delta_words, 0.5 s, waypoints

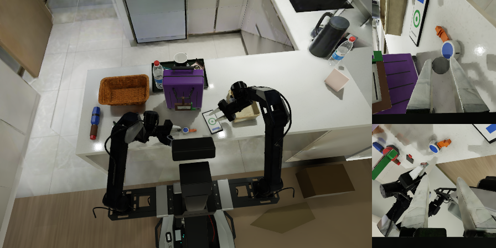R 126 939 519, -71 70 -8, 60 54 -59, 34. L -63 1000 479, 83 50 25, -33 80 -50, 21. Camera 1065, -2 89 46, 100 2 0

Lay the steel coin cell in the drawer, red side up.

R left 23 down 12 near 13 tipnear 3 cw 1 tipleft 4 open 1 L right 79 up 13 away 10 tipaway 35 cw 22 tipright 5 close 3
